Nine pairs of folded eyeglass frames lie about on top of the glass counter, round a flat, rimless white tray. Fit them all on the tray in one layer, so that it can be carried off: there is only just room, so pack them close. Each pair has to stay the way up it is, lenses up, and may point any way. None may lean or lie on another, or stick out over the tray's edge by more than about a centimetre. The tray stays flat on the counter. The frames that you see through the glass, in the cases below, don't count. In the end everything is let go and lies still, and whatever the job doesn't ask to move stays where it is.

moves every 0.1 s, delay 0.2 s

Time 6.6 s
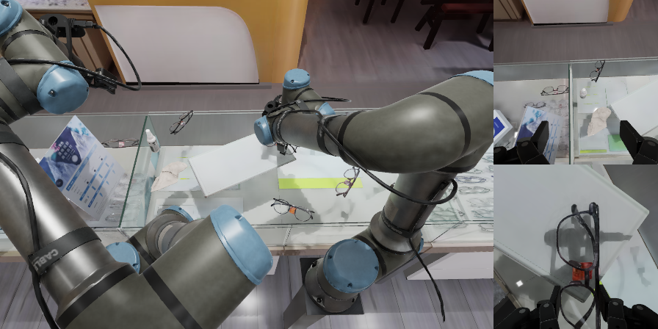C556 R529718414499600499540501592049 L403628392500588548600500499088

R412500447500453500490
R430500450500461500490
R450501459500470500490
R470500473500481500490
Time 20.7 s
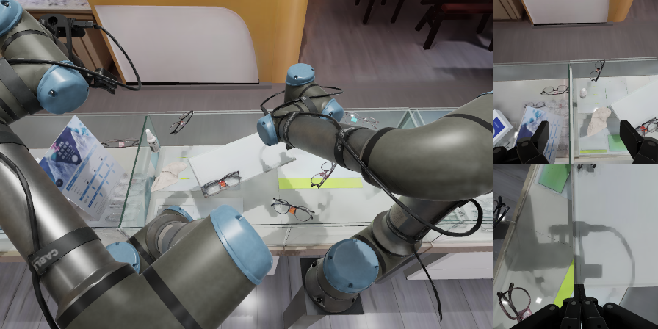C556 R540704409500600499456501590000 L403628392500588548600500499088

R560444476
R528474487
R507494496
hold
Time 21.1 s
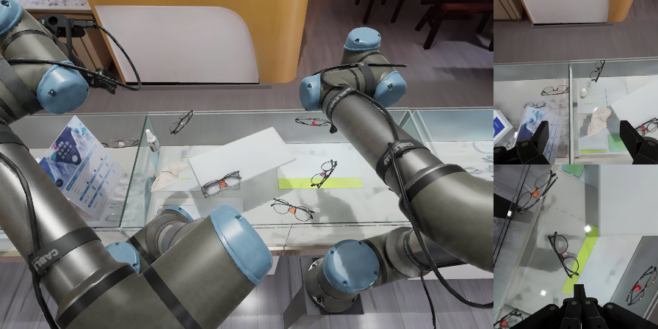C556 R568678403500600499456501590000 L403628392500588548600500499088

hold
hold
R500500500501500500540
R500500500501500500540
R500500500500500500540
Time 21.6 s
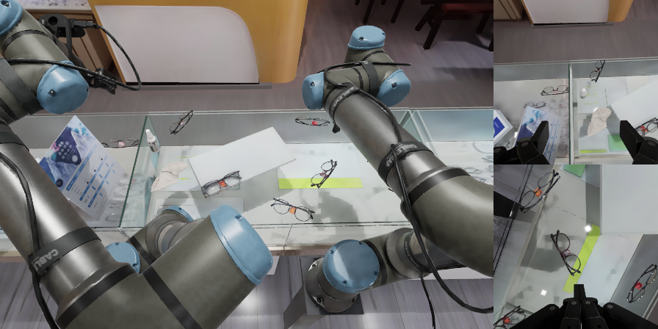C556 R569677403500600499456500590001 L403628392500588548600500499088

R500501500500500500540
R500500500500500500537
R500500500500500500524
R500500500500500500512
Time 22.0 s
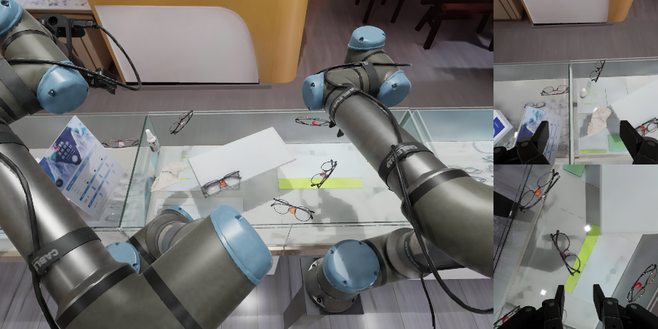C556 R569677403500600500456500590046 L403628392500588548600500499088

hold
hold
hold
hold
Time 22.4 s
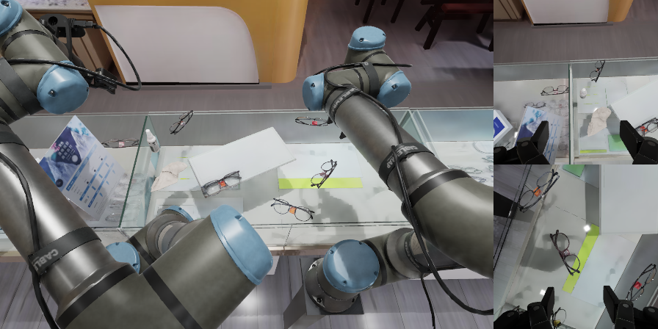C556 R569677403500600500456500590064 L403628392500588548600500499088

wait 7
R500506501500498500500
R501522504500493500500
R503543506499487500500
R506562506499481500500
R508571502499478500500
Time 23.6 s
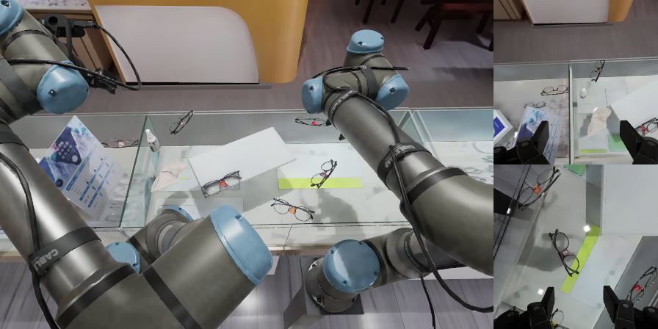C556 R569682404500600500452499588064 L403628392500588548600500499088

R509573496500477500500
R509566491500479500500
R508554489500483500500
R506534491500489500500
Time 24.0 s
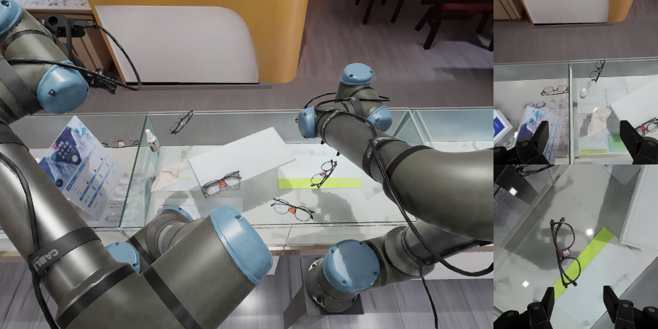C556 R572706404500600500430500572064 L403628392500588548600500499088

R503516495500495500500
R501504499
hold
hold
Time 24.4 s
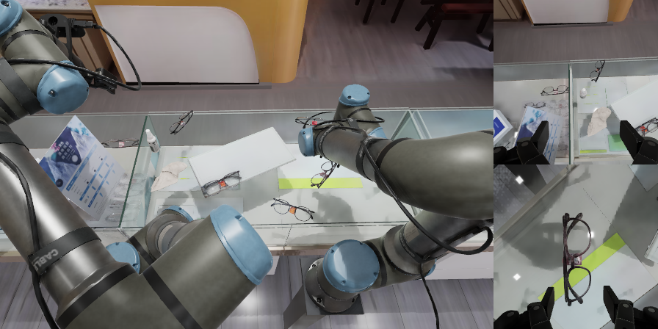C556 R574718401500600500422500562064 L403628392500588548600500499088

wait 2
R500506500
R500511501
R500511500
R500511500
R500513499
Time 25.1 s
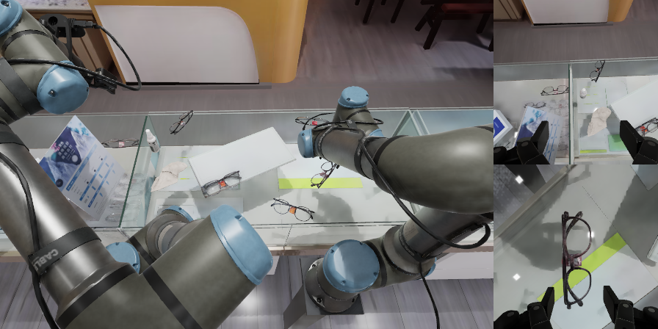C556 R574720402500600500422500562064 L403628392500588548600500499088

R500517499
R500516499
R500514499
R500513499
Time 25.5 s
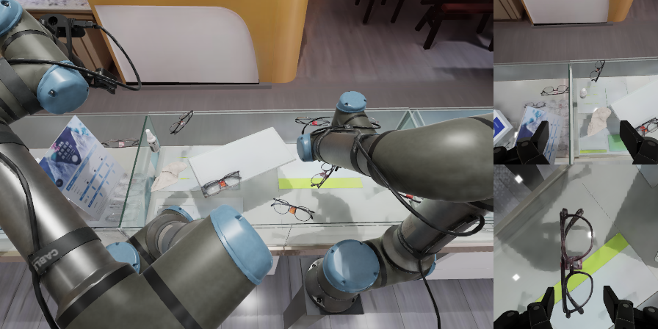C556 R574725402500600500422500562064 L403628392500588548600500499088

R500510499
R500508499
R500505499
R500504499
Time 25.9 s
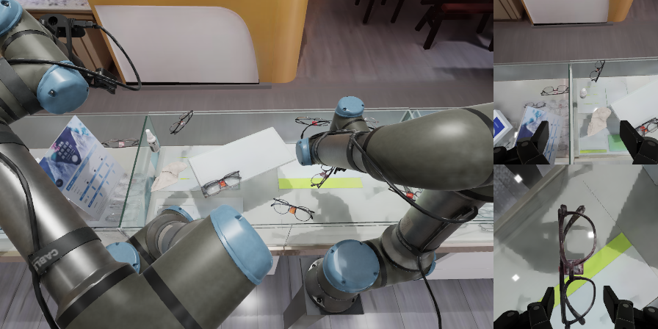C556 R574729402500600500422500562064 L403628392500588548600500499088

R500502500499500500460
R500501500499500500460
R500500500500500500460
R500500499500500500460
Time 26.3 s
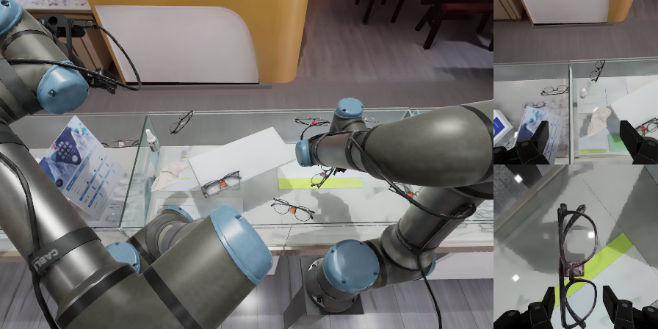C556 R574730402500600500422500562055 L403628392500588548600500499088

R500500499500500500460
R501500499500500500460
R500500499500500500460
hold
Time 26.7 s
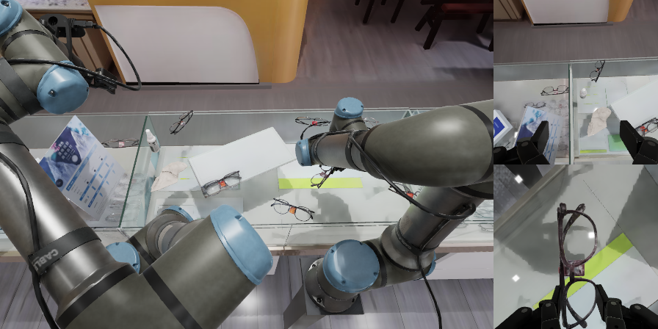C556 R574730402500600500422500562045 L403628392500588548600500499088

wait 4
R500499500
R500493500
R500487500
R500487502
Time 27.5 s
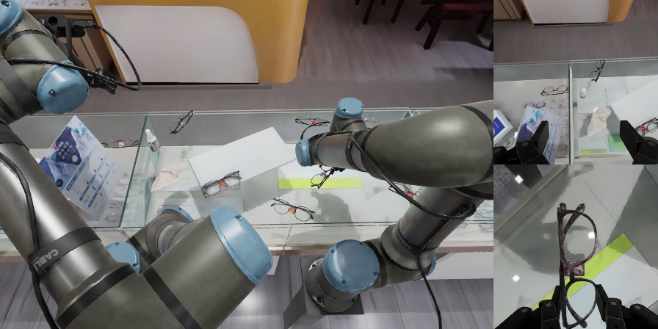C556 R574730401500600499422500562045 L403628392500588548600500499088

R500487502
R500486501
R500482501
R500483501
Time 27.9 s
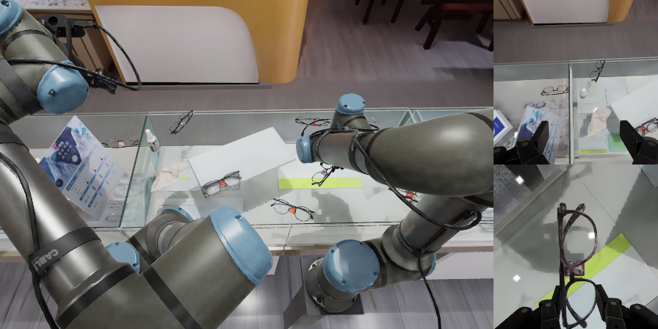C556 R574726401500600499422500562046 L403628392500588548600500499088

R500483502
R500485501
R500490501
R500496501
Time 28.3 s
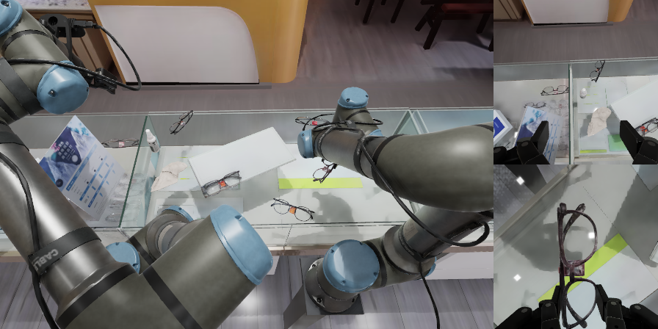C556 R574720401500600499422500562046 L403628392500588548600500499088

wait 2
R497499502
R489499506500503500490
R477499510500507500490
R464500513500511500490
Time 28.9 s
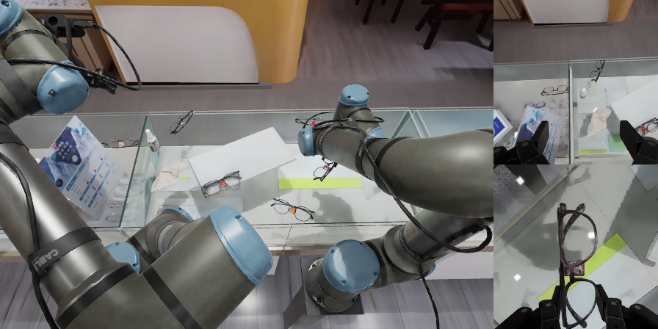C556 R573718402500600500422500562046 L403628392500588548600500499088

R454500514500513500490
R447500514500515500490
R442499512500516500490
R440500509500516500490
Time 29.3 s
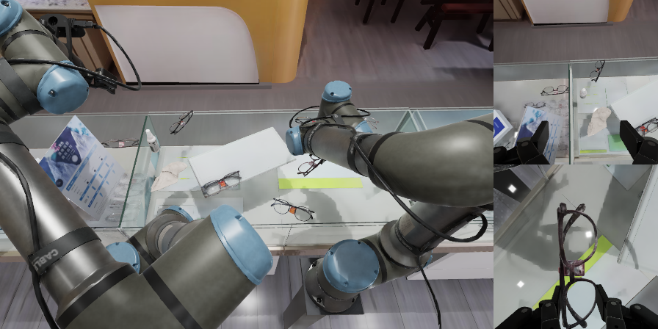C556 R560718405500600500431500572046 L403628392500588548600500499088

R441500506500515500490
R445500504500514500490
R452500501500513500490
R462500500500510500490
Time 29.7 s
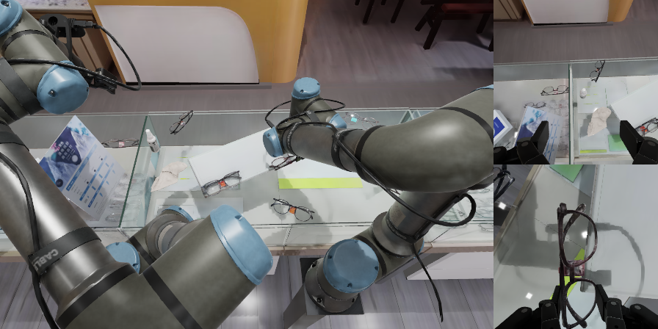C556 R539718408500600500446500584046 L403628392500588548600500499088

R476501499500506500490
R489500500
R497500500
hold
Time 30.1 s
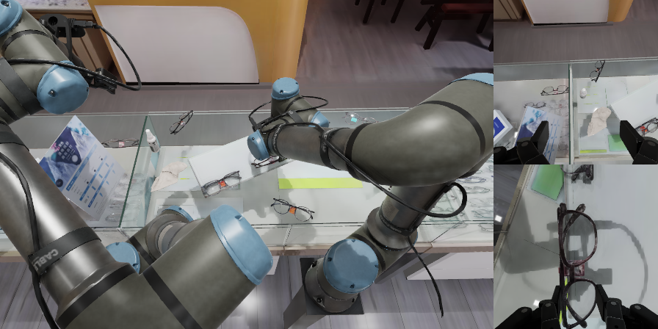C556 R526718408500600500456500590046 L403628392500588548600500499088

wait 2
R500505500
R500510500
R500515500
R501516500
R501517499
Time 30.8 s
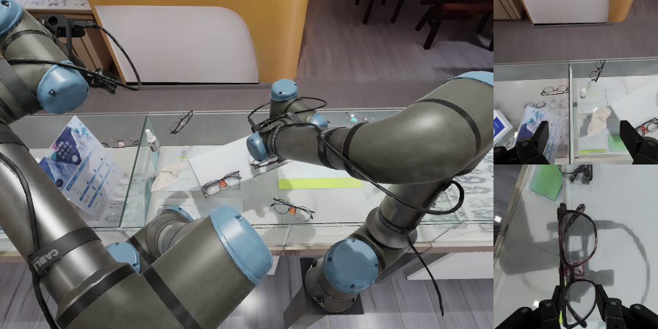C556 R526720408500600500456500590046 L403628392500588548600500499088

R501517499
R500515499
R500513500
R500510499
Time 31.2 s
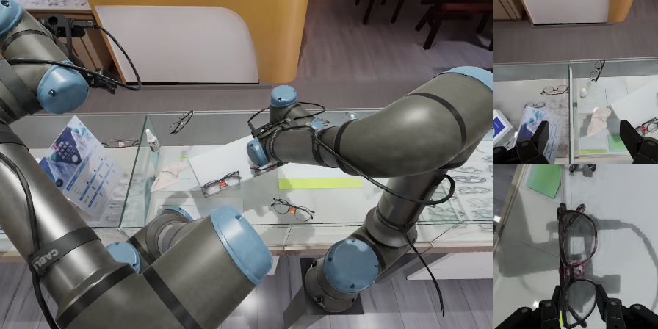C556 R526725408500600500456500590046 L403628392500588548600500499088

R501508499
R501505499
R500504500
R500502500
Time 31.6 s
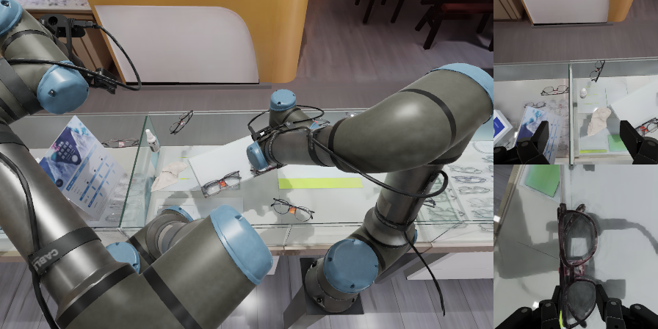C556 R526729408500600500456500590046 L403628392500588548600500499088

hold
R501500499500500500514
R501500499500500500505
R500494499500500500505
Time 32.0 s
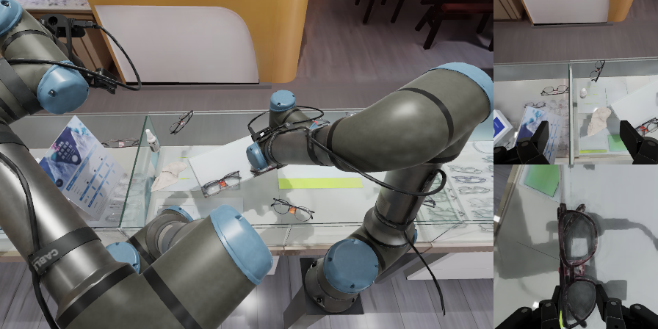C556 R526729408500600500456500590046 L403628392500588548600500499088

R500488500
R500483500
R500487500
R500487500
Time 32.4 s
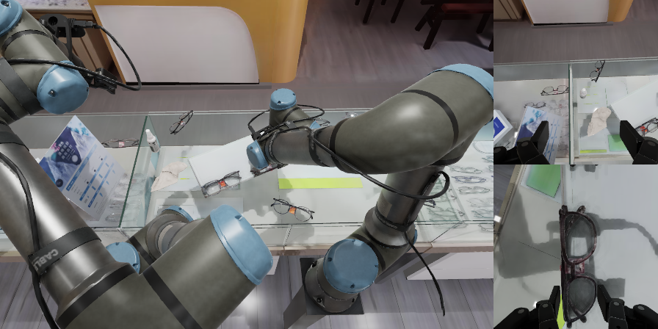C556 R526727407500600500456500590050 L403628392500588548600500499088

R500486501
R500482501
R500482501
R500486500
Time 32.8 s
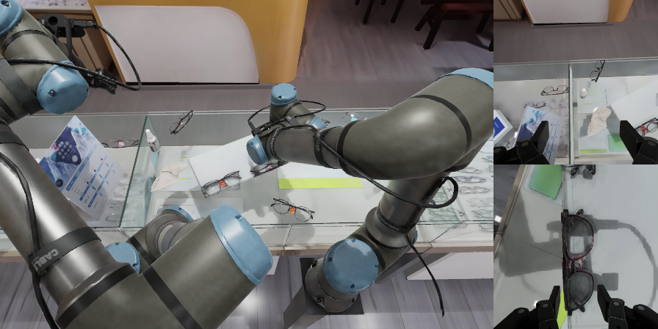C556 R526722408500600500456500590050 L403628392500588548600500499088

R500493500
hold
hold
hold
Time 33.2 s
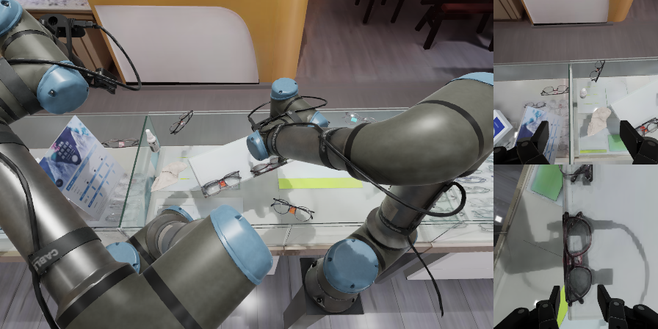C556 R526718408500600500456500590050 L403628392500588548600500499088

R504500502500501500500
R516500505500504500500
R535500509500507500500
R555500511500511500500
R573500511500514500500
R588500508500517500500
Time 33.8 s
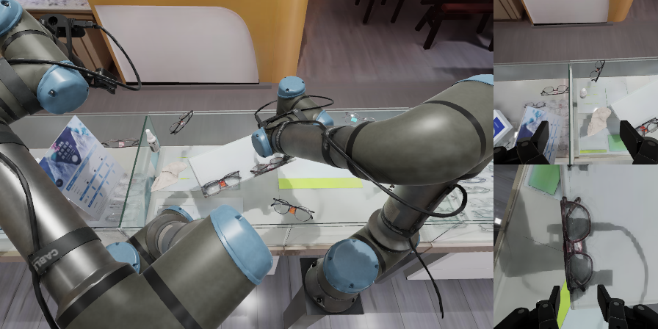C556 R534718410500600500462500592050 L403628392500588548600500499088

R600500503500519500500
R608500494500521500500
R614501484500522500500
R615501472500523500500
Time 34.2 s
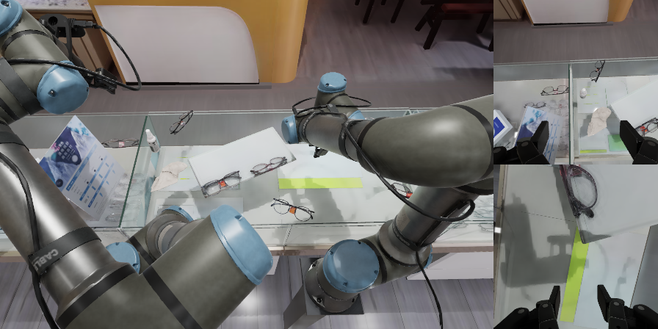C556 R566718413500600500482500598050 L403628392500588548600500499088

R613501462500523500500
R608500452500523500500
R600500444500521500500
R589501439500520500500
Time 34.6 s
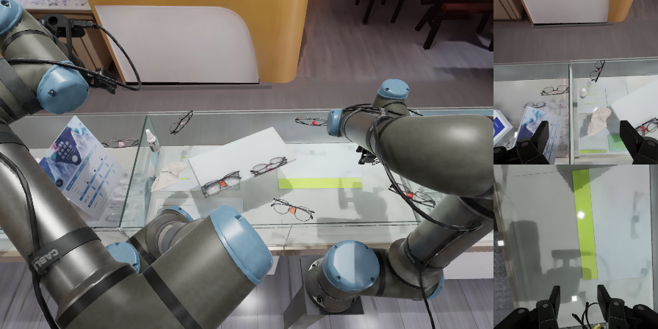C556 R607718404500600500511500599050 L403628392500588548600500499088

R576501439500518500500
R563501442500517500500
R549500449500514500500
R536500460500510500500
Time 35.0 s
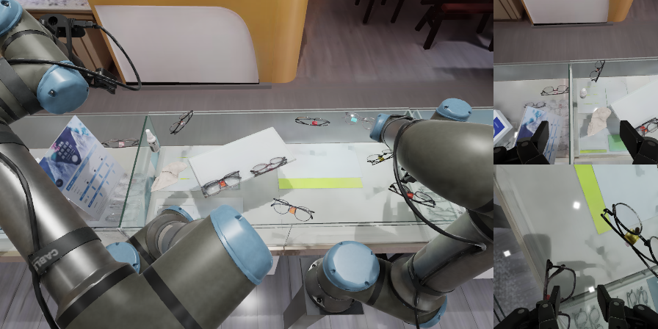C556 R639718384500600500535500594050 L403628392500588548600500499088

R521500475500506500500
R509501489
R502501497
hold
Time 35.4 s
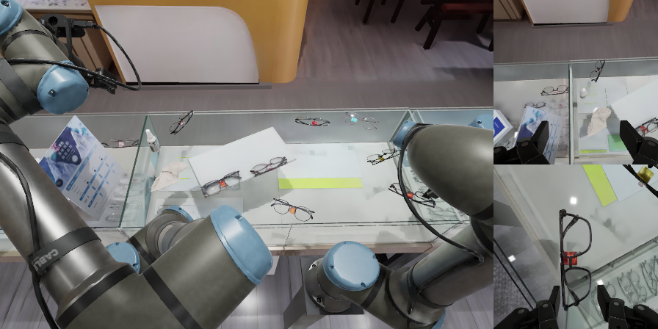C556 R651718371500600501546500589050 L403628392500588548600500499088

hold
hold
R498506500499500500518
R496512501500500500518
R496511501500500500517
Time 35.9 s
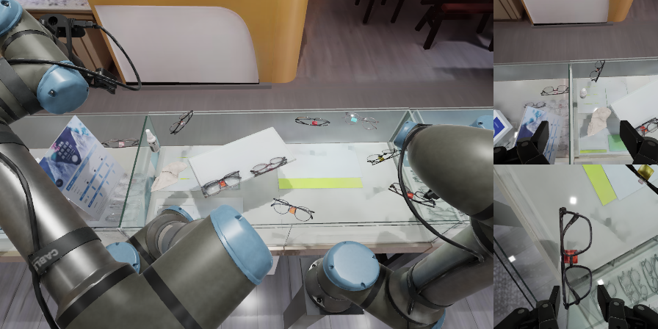C556 R652718370500600501547500589051 L403628392500588548600500499088

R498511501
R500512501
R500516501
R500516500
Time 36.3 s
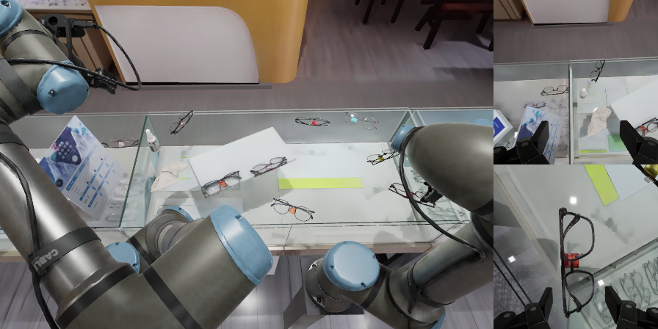C556 R651722371500600500547500588068 L403628392500588548600500499088

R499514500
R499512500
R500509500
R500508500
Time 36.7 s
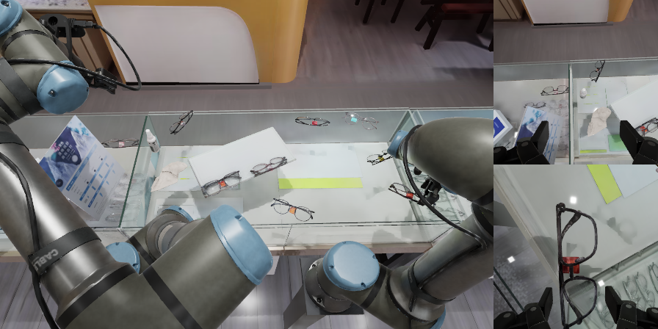C556 R651728371500600500547500588068 L403628392500588548600500499088

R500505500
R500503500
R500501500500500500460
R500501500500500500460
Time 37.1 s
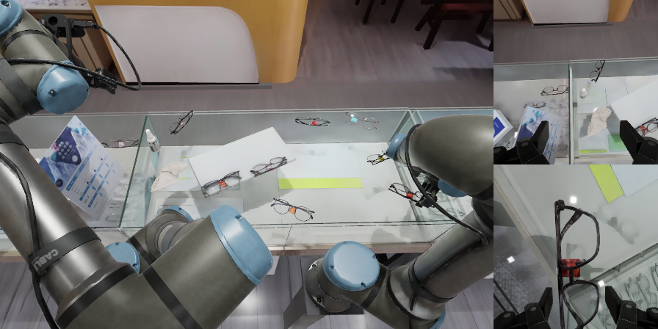C556 R651730371500600500547500588068 L403628392500588548600500499088

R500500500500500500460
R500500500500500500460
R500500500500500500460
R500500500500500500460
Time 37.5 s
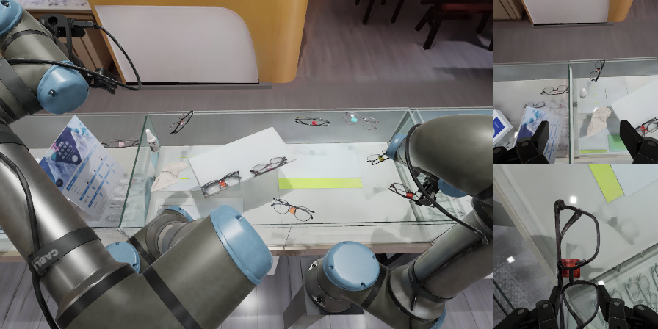C556 R651730371500600501547500588050 L403628392500588548600500499088

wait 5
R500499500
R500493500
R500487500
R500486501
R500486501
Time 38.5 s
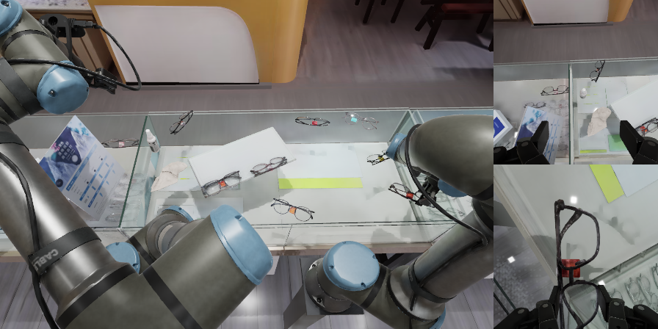C556 R650729370499600500547500588050 L403628392500588548600500499088

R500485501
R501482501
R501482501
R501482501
